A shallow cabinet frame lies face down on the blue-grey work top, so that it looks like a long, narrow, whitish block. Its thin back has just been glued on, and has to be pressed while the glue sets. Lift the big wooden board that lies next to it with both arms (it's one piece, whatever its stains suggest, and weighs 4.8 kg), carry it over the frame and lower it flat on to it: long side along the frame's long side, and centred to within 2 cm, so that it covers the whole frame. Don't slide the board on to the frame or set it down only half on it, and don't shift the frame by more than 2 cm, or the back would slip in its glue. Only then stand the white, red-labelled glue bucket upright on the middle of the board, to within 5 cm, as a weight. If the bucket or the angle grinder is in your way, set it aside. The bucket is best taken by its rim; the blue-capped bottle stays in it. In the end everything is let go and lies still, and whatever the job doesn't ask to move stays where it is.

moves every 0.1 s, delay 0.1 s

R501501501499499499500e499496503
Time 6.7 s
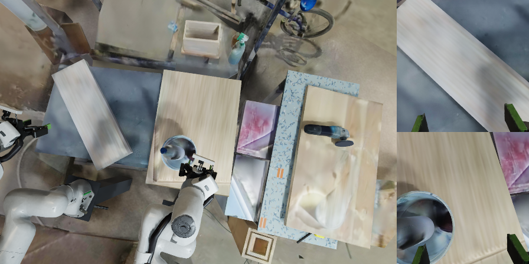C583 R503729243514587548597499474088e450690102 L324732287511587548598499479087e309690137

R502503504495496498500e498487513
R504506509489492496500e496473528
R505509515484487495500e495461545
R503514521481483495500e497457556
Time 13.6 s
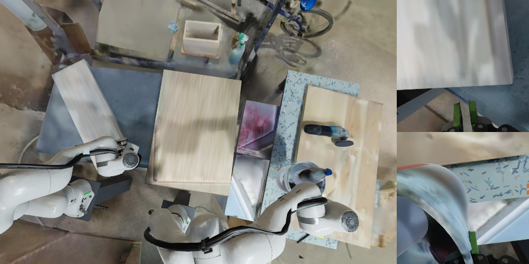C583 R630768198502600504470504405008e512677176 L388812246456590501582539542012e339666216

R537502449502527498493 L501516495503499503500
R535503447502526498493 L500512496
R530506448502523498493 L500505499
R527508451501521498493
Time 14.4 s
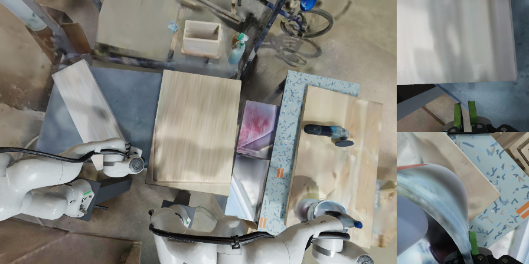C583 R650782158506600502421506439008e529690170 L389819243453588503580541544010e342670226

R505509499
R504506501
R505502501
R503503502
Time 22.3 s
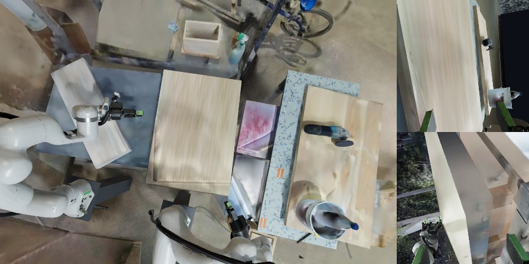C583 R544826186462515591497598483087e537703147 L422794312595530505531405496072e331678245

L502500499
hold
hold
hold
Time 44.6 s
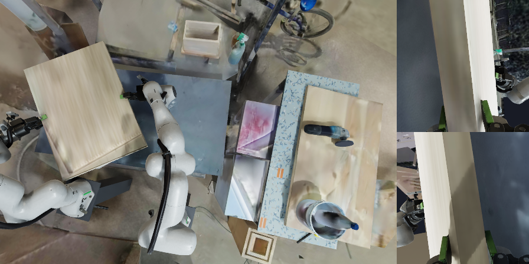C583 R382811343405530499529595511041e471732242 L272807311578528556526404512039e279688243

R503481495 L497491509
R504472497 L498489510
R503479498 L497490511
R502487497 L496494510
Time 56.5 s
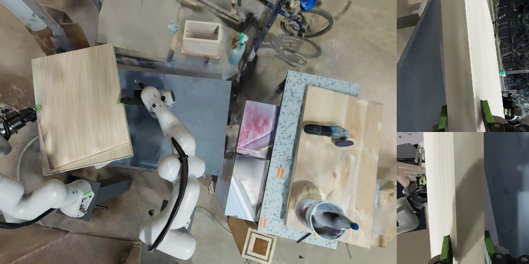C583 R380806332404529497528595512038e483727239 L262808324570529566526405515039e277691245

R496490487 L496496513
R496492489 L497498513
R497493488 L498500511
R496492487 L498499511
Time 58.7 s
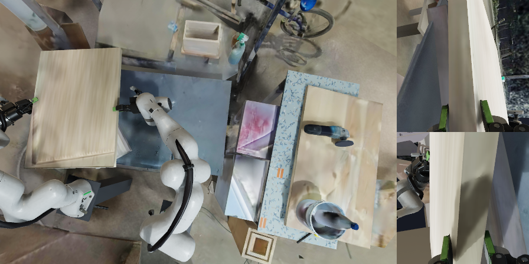C583 R377798320404529497528595513038e489715234 L258805336570529566526405515038e276695248

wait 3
R503500498 L509500497
R506500496 L517500495
R511501494 L522500493
R512502493 L522500494
R510505492501499502490 L520501495501501501490
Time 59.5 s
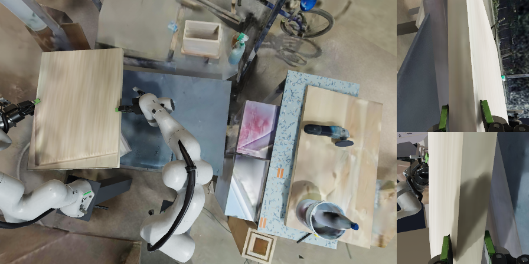C583 R382799319404529497529595512038e491714233 L262805334569529566526405515038e278692247

R509508492502499502490 L519502495502500501490
R508514493502499503490 L516506496502500502490
R506519494502500503490 L514510498502500502490
R500523496502500502490 L508513500502500502490
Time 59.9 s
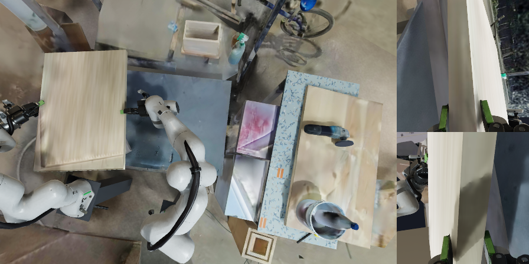C583 R387803316404527498527595514038e495716232 L267806332569529566528405512038e280690246

R497524498503499501490 L504514502502500502490
R495519499 L502513502
R495516499502499500490 L502512502501500501490
R496511498501499499490 L502510502
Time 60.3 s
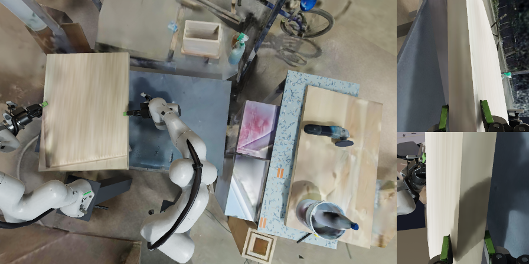C583 R388811316404527499526595517038e496721234 L268811332568529567531405509038e279693248

R496509498501499498490 L503509501
R495506498501499497490 L502507501
R495506498 L502507501
R496506497500499497515 L503507501499500499517
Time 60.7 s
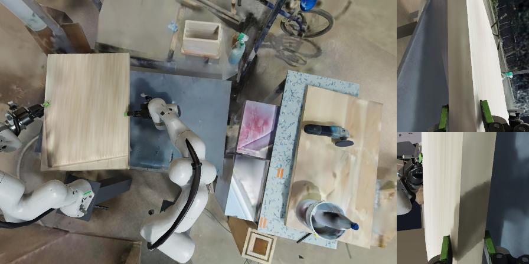C583 R388814316404529499529594518039e495722235 L268813332568529567532405508038e278694249

R497506497500499498514 L503508501499500499517
R497507496500499497514 L503508501499500500517
R498511497499500497509 L501508500499500500511
R502513497 L498511499
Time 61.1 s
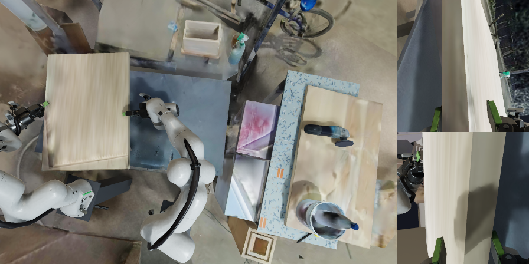C583 R387813316405531499530594519053e494721235 L269813333569527567530405507054e278695249

R503512496 L497511498
R504511496 L497509498
R505509496 L497508498
R505509496 L497508498
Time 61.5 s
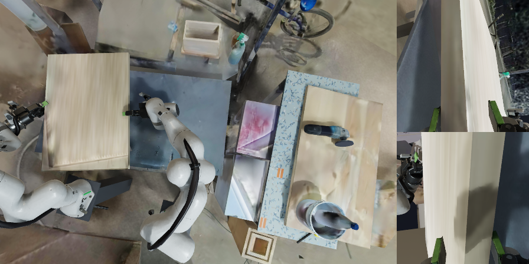C583 R387813317405531499531593518054e494720234 L268812333569527567530405507056e278695249

R504509496 L498508498
R503509495 L498508498
R503510495 L498508498
R502510495 L498509498
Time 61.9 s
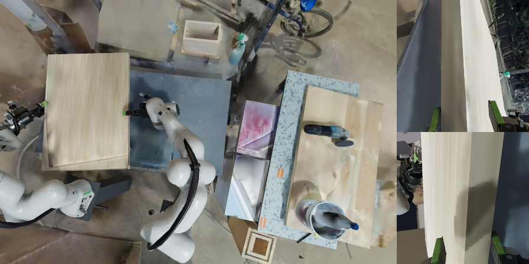C583 R388813317405531499531593518054e494720234 L268812333569527567530405507056e278695249

R501510496 L498508498
R499507498 L500509498
R499504500 L502509498
R500503500 L502509498
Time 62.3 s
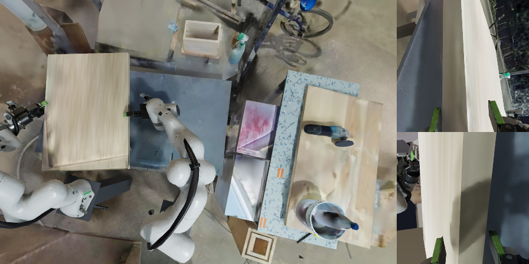C583 R388814315405532498532593518053e494720234 L268812333569528567530405508056e278695249

R501502500 L501505500
L499503500
hold
hold
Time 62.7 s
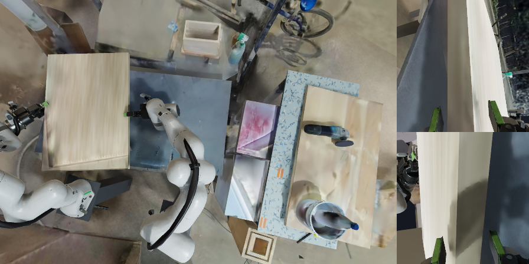C583 R388815315405533499532593518053e494720234 L268814332568529567531405509056e278695249

hold
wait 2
Re488492502
Re475484502
Re465477503
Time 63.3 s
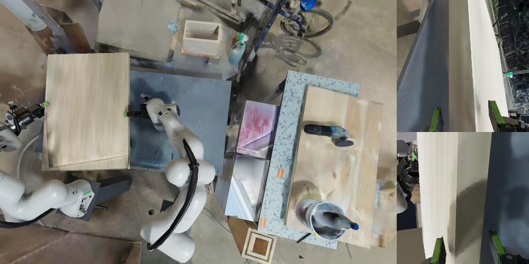C583 R388815315405532498532593517053e492719235 L268814332568529567531405509056e277695250

R498498502e463479502
hold
R504498503
R503495504
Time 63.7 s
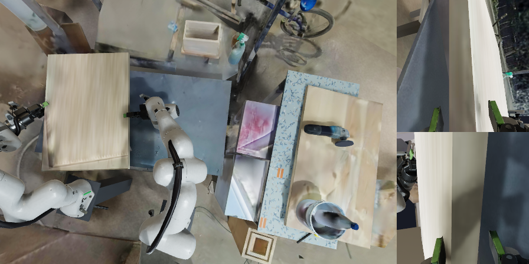C583 R388816315406533498532593517053e483714235 L268814332568529567531405509056e277695250

R499496501
R497498500
hold
R502499501
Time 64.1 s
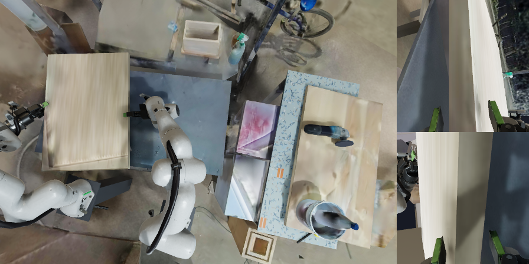C583 R388815315406533498532593518053e482713235 L268814332568529567531405509056e277695250

hold
hold
hold
hold
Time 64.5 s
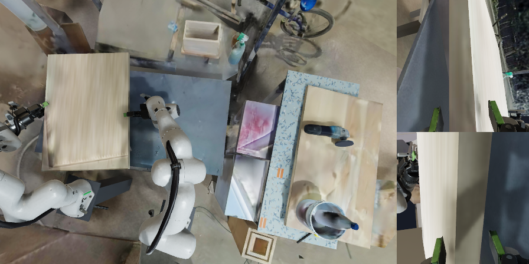C583 R388815315405533498532593518053e482712235 L268814332568529567531405509056e277695250

hold
R502500498500503500505 L500499503499503500500
R504500495500505501505 L499499507498507500500
R503499487500512502500 L499500514497515499500
R501498484499517502500 L500501519496521498500
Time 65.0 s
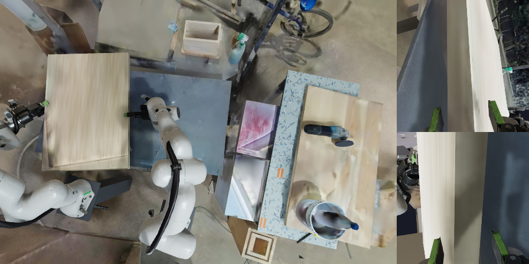C583 R389815315405532504532594515059e483710234 L268814334573530562532406508056e277698251

R496499479499520502500 L502502521495525498500
R492497480499519502500 L504501522495525498500
R490498484499517502500 L506500519496521499500
R489498486499514501500 L507501516497518499500
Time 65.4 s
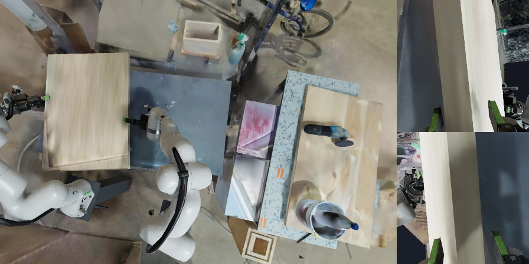C583 R387815307409529528532595504059e488705230 L270814342589530533531405503056e273713258

R489497493500509501500 L506501508497511499500
R491498496500505500500 L504500504498506500500
R497497500500501500460 L501498500499501500460
R499496500500500500460 L501495499499501500460
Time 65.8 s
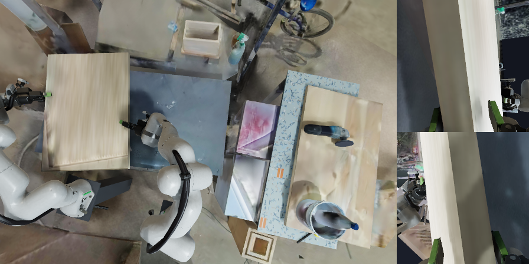C583 R383814304412529538531595500057e488704229 L272815346593530520530405501054e272723261

R500496500500500500460 L500496499499500500460
R498494501501500501460 L501494499500501500460
R497492501501500502460 L502494499500501499460
R497492501501500502460 L502494499500501499460
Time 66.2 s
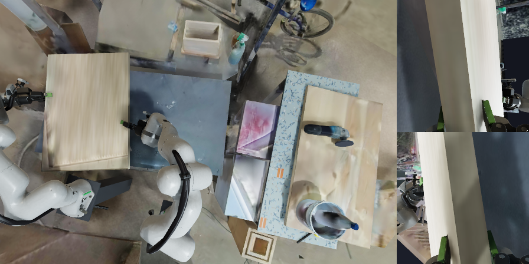C583 R384815304413530538532595500043e488704230 L272815346593531520531405501042e272723261

R497492501501500502460 L502494499500501499460
R497493501 L502494499
R498493501 L502494499
R497493501 L502494499
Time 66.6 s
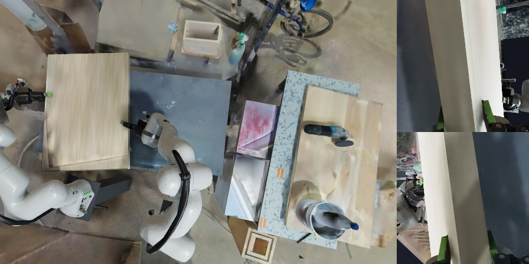C583 R384815304413530538532595500043e488704229 L272815346593531520531405501042e272723261

R497493502 L502494499
R497493503 L501494500
R497494503 L501494500
R497494503 L501494500
R497494503 L501494500
R497492502 L501493500
R498491502 L501491500
R498488502 L502487500
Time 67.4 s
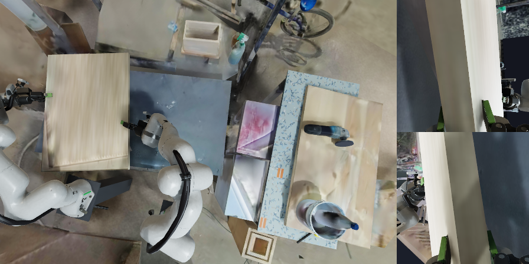C583 R384815304412529538532595500042e489704229 L272815346593531520531405502042e272722261

R498485502 L502484500
R498482502 L502481500
R498481502 L502480500
R499481503500499501490 L501481499
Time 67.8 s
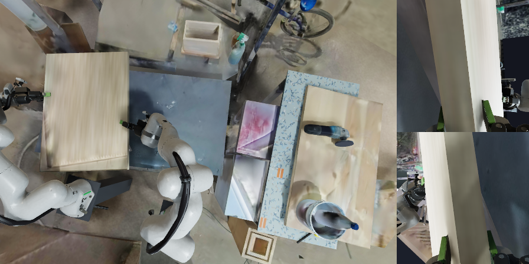C583 R384811304412529538531595500042e489702228 L272811346593531520531405502042e272720261

R499482505 L500481498501499500490
R500485509500496500490 L498484494501497500490
R501488513500495500490 L497486490501495500490
R502491520501492500490 L495490486501492500490
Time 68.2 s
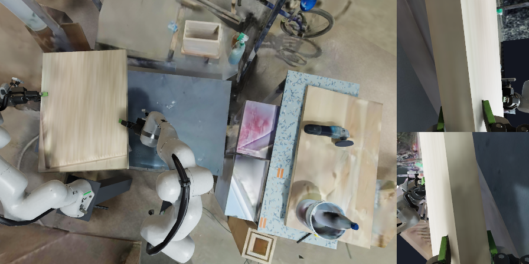C583 R384806305411529535531595501042e489699226 L271806344593531522531405503042e273714259

R502494523501491501490 L494491485501490500490
R501497528500489501490 L493493482501489500490
R500497529500488501490 L493494481501488500490
R499497530500488500490 L495495480501488500490
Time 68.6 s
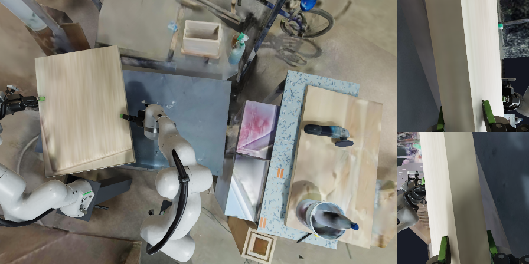C583 R386805313407529523531595505042e487702229 L268806336589531534530405507042e274704254

R499498529500488501490 L496494480501488500490
R498500526500489501490 L497496482501489500490
R497502525500490501490 L498498484501490500490
R497504520500492500490 L499501488501492500490
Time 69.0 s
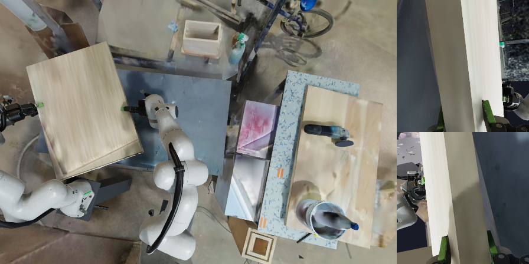C583 R386806323405529508530595510042e484711234 L266806327582531548529405512042e276696249

R496505517500494501490 L500502491501493500490
R496508513500496501490 L500504496501495500490
R497510510500497501490 L500506498501497500490
R497509506 L500506501
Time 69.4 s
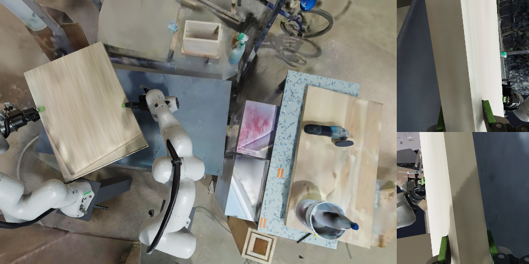C583 R386810328404528501528595512042e481719238 L266810323578531554528405514042e276694247

R497506504 L500505502
R497501503 L500499503
R497497503 L500495503
R497495503 L500492503
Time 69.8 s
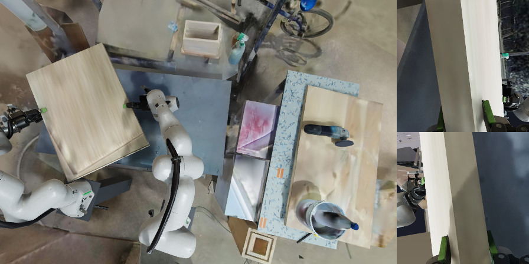C583 R386814329404529500528595512042e480723239 L266814322578531555528405514042e275696248

R497495502 L500493502
R497496502 L501493502
R497496502 L501494501
R498497501 L501496501
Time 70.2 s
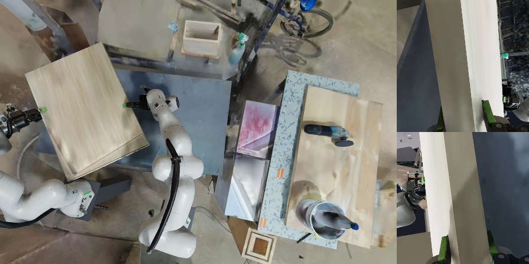C583 R385813329404528500528595513042e480723239 L266813323577531555528405514042e275696248

R498499500 L502498500
L502498500
R498499501 L502498501
R498499501 L502498501
R498499501 L502498501
R498499501 L502498501
R498498501 L502498501
R498498501 L502498501
R498499501 L502498501
R498499501 L502498501
R498501501 L502501501
R498504501 L502504501
R498506501 L501506501
R498506502 L501506501
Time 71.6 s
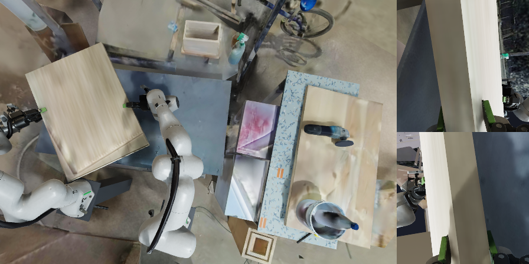C583 R386814329404528500528595513042e479723239 L266814323577531555528405514042e274697248

R498504502500500500515 L501504502501500499515
R498506502500500500516 L501505502500500500515
R499507501500500499516 L501506501500500500515
R501511502501501499509 L499510501499499501509
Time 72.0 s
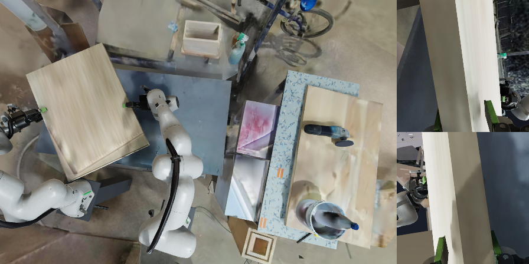C583 R385814329404527499526596513053e479724239 L266814323578529555527404512052e274698248

R506513502 L495512498
R509513502 L492512497
R512511503 L489510495
R515509505 L487508493
